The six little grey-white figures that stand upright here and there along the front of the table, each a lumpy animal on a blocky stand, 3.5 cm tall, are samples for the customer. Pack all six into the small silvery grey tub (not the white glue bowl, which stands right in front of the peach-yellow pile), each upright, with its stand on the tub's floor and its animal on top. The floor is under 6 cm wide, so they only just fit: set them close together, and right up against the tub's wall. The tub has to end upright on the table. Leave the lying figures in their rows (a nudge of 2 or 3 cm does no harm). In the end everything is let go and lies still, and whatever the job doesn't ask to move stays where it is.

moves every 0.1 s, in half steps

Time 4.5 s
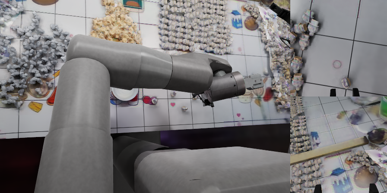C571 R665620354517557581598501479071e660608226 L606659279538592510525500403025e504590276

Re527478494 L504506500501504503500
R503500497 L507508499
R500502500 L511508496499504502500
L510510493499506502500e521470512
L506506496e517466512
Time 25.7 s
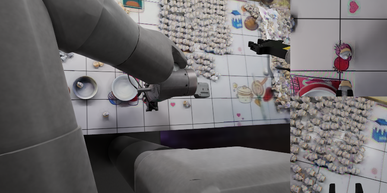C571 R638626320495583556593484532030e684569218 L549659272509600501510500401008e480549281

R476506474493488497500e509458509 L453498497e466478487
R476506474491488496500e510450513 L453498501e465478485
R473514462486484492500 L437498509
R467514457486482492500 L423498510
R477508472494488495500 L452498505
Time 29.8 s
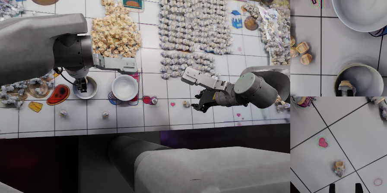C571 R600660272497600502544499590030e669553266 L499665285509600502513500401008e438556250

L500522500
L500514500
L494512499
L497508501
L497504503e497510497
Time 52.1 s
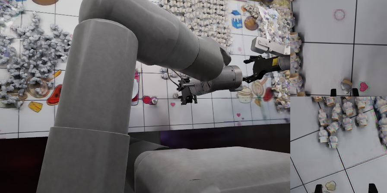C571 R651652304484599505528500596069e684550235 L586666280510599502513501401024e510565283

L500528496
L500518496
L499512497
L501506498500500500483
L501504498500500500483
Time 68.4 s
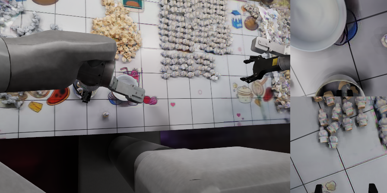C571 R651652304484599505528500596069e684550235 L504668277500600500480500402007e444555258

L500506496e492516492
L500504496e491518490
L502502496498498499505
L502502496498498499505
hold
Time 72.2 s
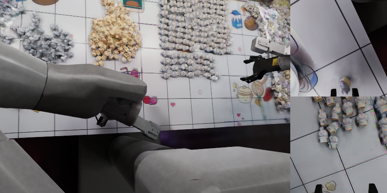C571 R651652304484599505528500596069e684550235 L518669259500600500460500408023e451563265

L500506500501500498483
L500502500501500498483
L499502497500500500490
hold
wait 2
L500488500
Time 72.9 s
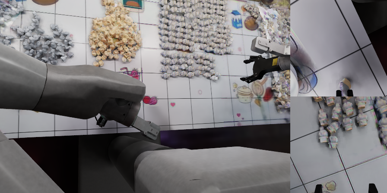C571 R651652304484599505528500596069e684550235 L518669259500600500460500408008e451563265

L500474500
L498460505
L497454512497498501500
L491460525500496500500
L487468538505496498500
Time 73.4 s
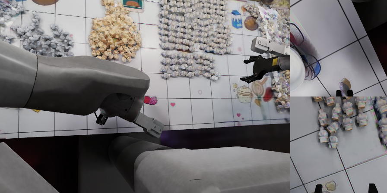C571 R651652304484599505528500596069e684550235 L516661261500600499461499408008e449556263

L474482548
L468494558502496501500
L463498564504494502500
L467498560502494501500
L473498545
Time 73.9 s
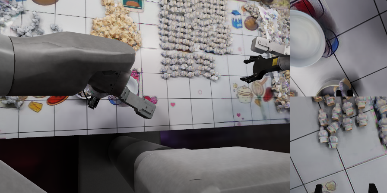C571 R651652304484599505528500596069e684550235 L510659272500600499463499407008e446550260

L478498539
L482498531502496501500e487510485
L482498529e485516485
L489500519
L493500516
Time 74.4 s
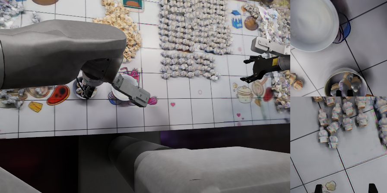C571 R651652304484599505528500596069e684550235 L506659279500600500464500407008e443551257

L493500516
L490498517500496500500
L491498516e491510491
L493498515e491512490
L496500509
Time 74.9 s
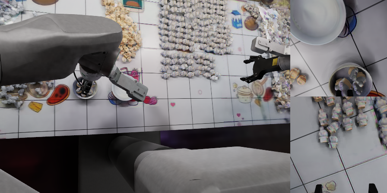C571 R651652304484599505528500596069e684550235 L504659282500600499466499406008e443553256

L497498507
L498498504
L498498504
L498498504
L500498504
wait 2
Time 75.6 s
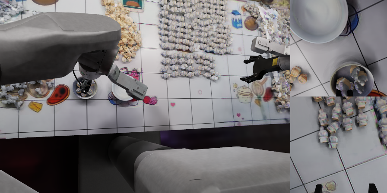C571 R651652304484599505528500596069e684550235 L504659283500600500466500406008e442553256

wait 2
L499514502500494500500
L498528504500488500500
L498534499500488500500
L499530497500488500500
L501524494498494499500
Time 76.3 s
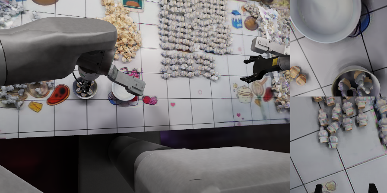C571 R651652304484599505528500596069e684550235 L503665284500600501475501403008e443557257

L502520496
L501516498
L501514498
L502512496
L502510496
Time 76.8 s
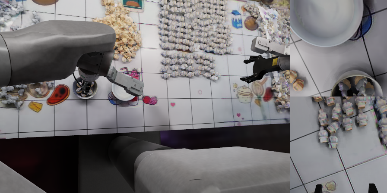C571 R651652304484599505528500596069e684550235 L503668284500600500475500403008e443559257

L501506498500500500505
L501504498500500500505
hold
hold
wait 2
L500488500
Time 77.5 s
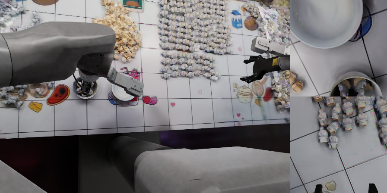C571 R651652304484599505528500596069e684550235 L503668284500600500475500403012e443558257

L500474500
L497460503
L493454506500502500500
L482446512502504501540
L471440516502506501540
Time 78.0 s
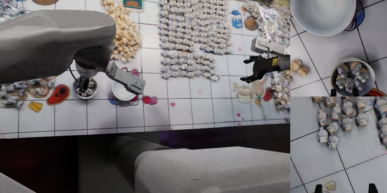C571 R651652304484599505528500596069e684550235 L501658284500600499472499404033e441553254

L468458518501504498540
L471478520503504499527e483498470
L473488512502502501515e486504478
L483492508500500500506
L483494508
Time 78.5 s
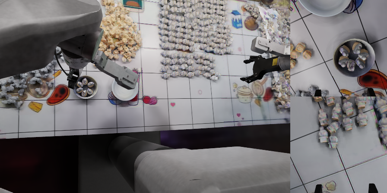C571 R651652304484599505528500596069e684550235 L495653288500600500470500405069e438551248

L483498508500502500500
L483500508
L484500506500502500500
L487500505
L489500504500502500500
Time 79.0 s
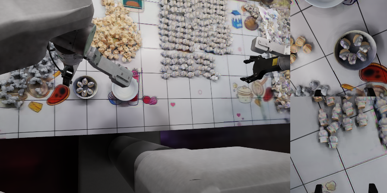C571 R651652304484599505528500596069e684550235 L492653289500600500467500406069e437550247

L492498503
L496498500
hold
hold
hold
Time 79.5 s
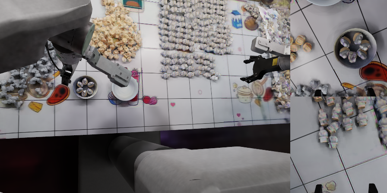C571 R651652304484599505528500596069e684550235 L492653290500600500467500406069e437550247

hold
hold
hold
hold
hold
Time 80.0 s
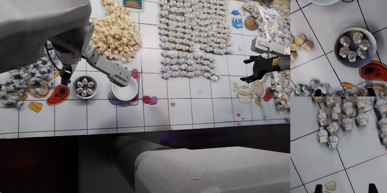C571 R651652304484599505528500596069e684550235 L491653290500600500467500406069e436550246

hold
hold
hold
hold
hold
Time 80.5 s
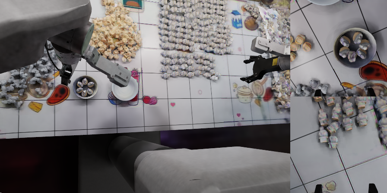C571 R651652304484599505528500596069e684550235 L491653290500600500467500406069e436550246

done
